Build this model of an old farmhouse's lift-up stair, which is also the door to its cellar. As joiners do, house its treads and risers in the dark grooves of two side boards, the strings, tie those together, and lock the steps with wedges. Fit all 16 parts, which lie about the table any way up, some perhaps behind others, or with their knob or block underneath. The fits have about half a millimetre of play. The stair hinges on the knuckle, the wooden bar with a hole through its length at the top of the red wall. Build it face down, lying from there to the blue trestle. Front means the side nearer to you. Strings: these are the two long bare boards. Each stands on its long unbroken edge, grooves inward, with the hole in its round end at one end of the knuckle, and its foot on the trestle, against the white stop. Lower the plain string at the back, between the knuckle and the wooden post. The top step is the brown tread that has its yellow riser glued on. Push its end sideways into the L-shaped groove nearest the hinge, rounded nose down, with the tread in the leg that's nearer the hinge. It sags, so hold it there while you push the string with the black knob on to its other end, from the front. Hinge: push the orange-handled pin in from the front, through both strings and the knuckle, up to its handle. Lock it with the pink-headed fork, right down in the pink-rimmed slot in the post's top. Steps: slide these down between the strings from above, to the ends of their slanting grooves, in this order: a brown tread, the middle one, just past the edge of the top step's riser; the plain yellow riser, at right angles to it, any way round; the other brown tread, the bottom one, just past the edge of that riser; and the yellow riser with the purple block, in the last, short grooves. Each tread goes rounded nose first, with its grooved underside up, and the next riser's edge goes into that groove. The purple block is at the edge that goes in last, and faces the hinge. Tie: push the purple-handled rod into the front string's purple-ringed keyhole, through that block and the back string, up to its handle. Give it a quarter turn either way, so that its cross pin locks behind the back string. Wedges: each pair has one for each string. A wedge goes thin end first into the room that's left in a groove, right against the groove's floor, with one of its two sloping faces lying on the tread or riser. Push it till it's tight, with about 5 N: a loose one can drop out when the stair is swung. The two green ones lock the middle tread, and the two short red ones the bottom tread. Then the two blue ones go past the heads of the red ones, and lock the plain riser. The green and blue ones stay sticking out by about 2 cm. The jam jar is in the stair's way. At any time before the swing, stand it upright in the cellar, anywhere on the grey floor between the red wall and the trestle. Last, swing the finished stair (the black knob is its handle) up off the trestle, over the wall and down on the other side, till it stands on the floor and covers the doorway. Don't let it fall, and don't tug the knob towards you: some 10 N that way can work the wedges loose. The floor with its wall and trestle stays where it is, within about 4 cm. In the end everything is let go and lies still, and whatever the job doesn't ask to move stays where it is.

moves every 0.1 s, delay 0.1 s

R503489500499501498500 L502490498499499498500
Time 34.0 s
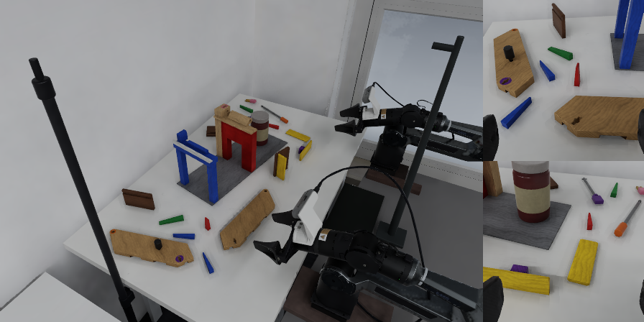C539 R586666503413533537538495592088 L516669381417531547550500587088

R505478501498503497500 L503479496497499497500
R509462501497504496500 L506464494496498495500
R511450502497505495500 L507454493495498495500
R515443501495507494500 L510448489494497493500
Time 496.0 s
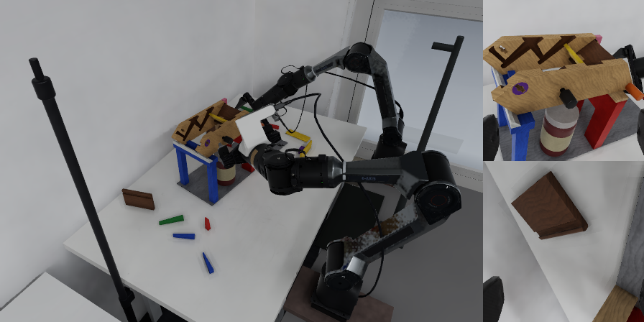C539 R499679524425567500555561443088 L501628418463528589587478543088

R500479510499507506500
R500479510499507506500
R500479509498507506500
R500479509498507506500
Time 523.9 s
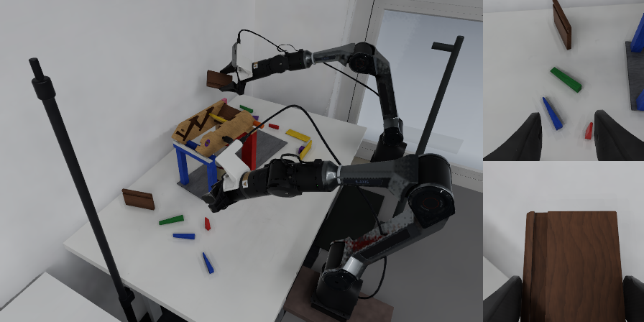C539 R483643532413542527500446584063 L483654395431560541551499586032

R495497502502501503490 L494493499499499505500
R495497502502501504490 L494493499499500505500
R495497502502501504490 L494493499500500505500
R495497502502501503490 L494493499499500505500
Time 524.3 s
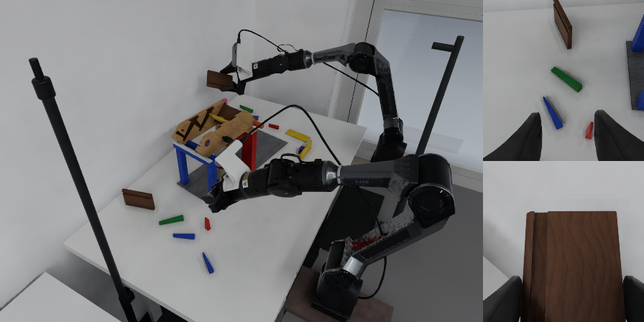C539 R483643532413542527500446584063 L483654395431560541551499586032

R495497502502501503490 L494493498499499505500
R495497502502501504490 L494494497499498505500
R495497502502500504490 L494494497499498505500
R495497502502500504490 L494493498499499505500
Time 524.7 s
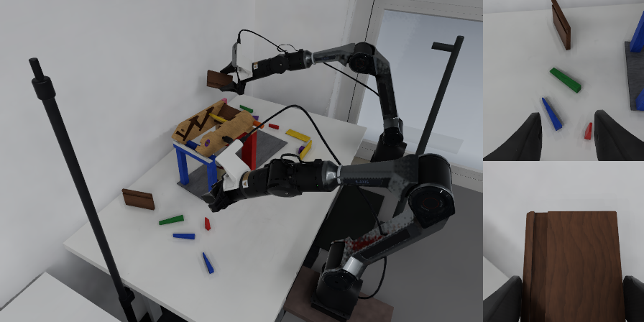C539 R483644532413542527500446584063 L483653395431559541551500586032

R495497502502500503490 L494493498499499505500
R495497502502500504490 L494493499499500505500
R495497502502501504490 L494493499500500505500
R495497502502501504490 L494493498499499505500
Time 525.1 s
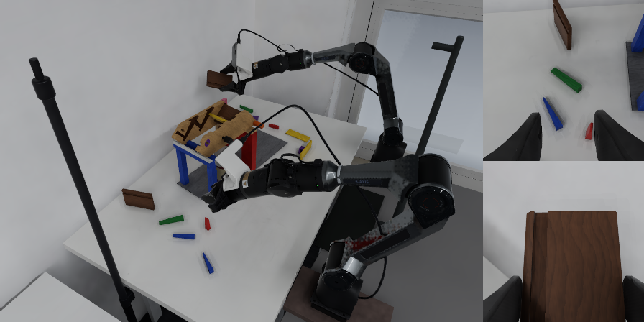C539 R483643532413542527500446584063 L483653395431559541551499586032

R495497502502501503490 L494494498499499505500
R495497503502501503490 L494494497499498504500
R495497502502501503490 L494494498499499505500
R495497502502501503490 L494493498500499505500
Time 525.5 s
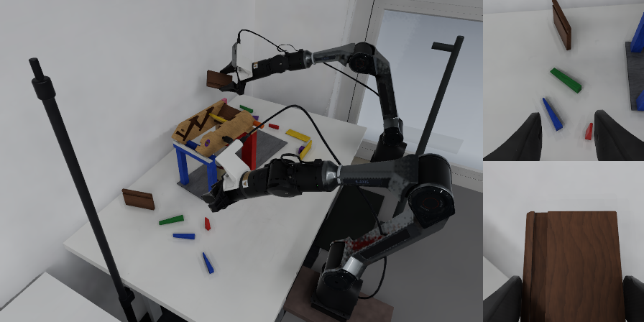C539 R483643532413542527500446584063 L483654395431560541551500586032

R495497502502501503490 L494493498499500505500
R495497502502501504490 L494493498499499505500
R495497502502501504490 L494494497499499505500
R495497502502501503490 L494494497499499505500
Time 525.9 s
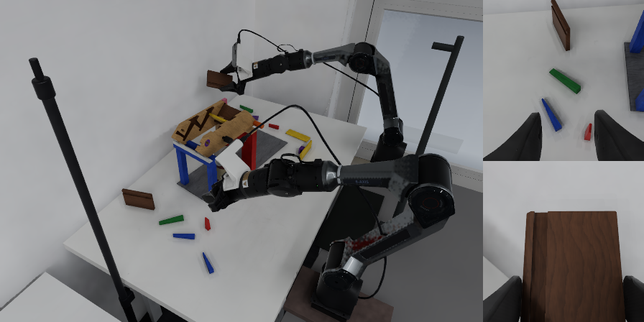C539 R483643532413542527500446584063 L483653395431559541551500586032

R495497502502501503490 L494494498499499505500
R495497502502501504490 L494494497499499505500
R495497502502501504490 L494494497499499505500
R495497502502500503490 L494494497499499505500
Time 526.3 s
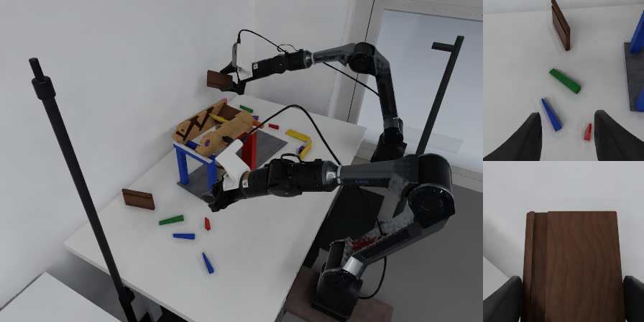C539 R483643532413542527500446584063 L483653396431559542551499586032

R495497502502500503490 L494494497499499505500
R495497502502500504490 L494494497499499505500
R495497501502500504490 L494494497499499504500
R495497502502501504490 L494494497499498504500
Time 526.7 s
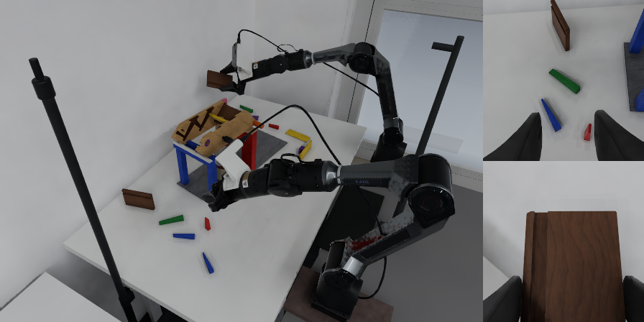C539 R483643532413542527500446584063 L483653396431559542552499586032

R495497502502501504490 L494494497499498504500
R495497503502501503490 L494494497499499505500
R495497503502501503490 L494493498499500505500
R495497503502501503490 L494493499499500505500
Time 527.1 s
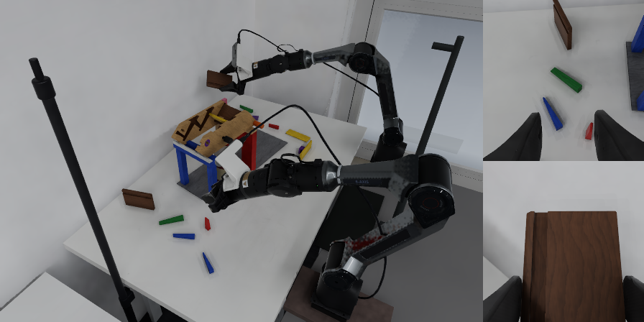C539 R483643532413542527500446584063 L483653395431559542551499586032

R495497503501501504490 L494494498499499505500
R495497503502501503490 L494494497499499505500
R495497503502501503490 L494494497499499505500
R495497503502501503490 L494494497499499505500
R495497503502501503490 L494494497499499504500
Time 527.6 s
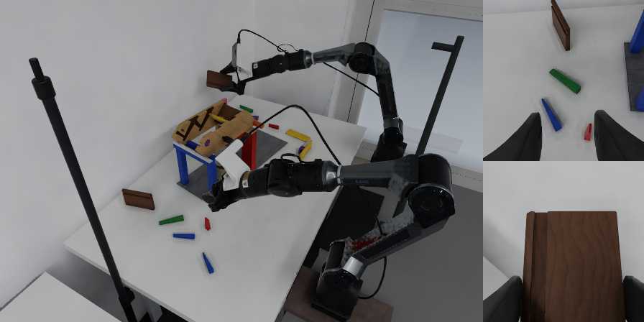C539 R483643532413542526500446584063 L483653396431559542552500586032

R495497503502501503490 L494494497499498505500
R495497503502501503490 L494494497499499505500
R495497502502501504490 L494494497499499505500
R495497502502501504490 L494494498499499505500
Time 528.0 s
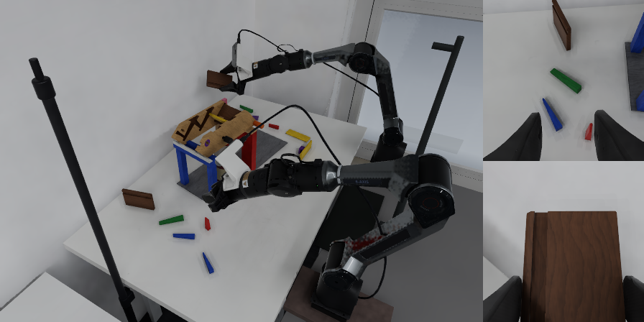C539 R483643532413542527500446584063 L483653396431559542551500586032

R495497502502501503490 L494494497499499504500
R495497503502501503490 L494494497499499505500
R495497503502501503490 L494494497499499505500
R495497502502501503490 L494494497499499504500
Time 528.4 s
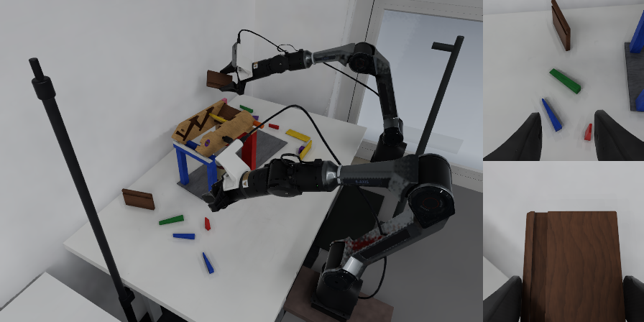C539 R483643532413542527500446584063 L483653396431559542551500586032

R495497502502501504490 L494494497499499504500
R495497502502501504490 L494494497499499504500
R495497502502501503490 L494494498499499504500
R495497503502501503490 L495494498499499504500
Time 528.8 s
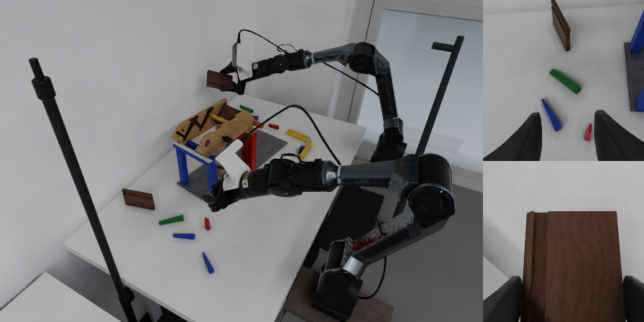C539 R483643532413542527500446584063 L483653396431559542551500586032

R495497502502501504490 L494494497499499505500
R495497502502501504490 L494494497499499505500
R495497502502500503490 L494494497499499505500
R495497502502500503490 L494494497499499505500
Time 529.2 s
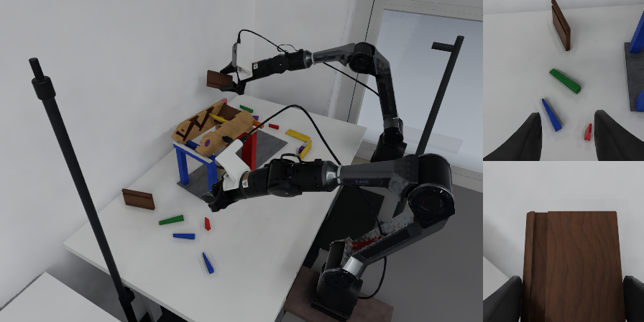C539 R483643532413542527500446584063 L483653396431559542551500586032

R495497502502500503490 L494494497499499504500
R495497502502501504490 L494494497499499504500
R495497502502501504490 L494494497499499504500
R495497502502501504490 L494494497499499505500
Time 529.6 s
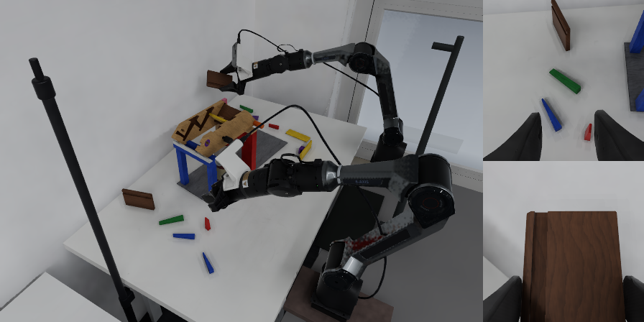C539 R483643532413542527500446584063 L483653396431559542551500586032

R495497502502501503490 L495494498499499505500
R499483498506500507490 L488488496499497510500
R503469494510498511490 L482482494499495515500
R504464493512498513490 L480480494499494517500
R506455489515496516490 L481474503501497521500
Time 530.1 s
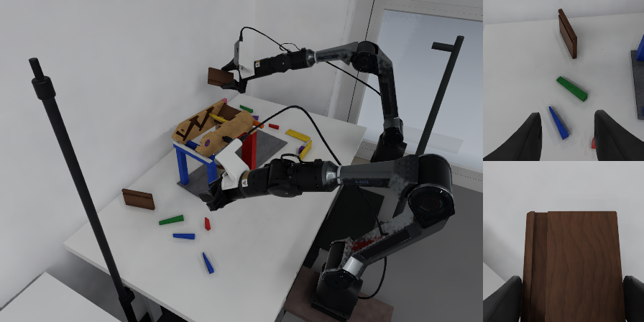C539 R484639531412537528501442581063 L481651395426555540549503587032

R510451485517495517490 L483468511503500524500
R512452481517494517490 L489465519505504524500
R512453480517494517490 L495464522507507523500
R509461481514494515490 L499468522507509519500
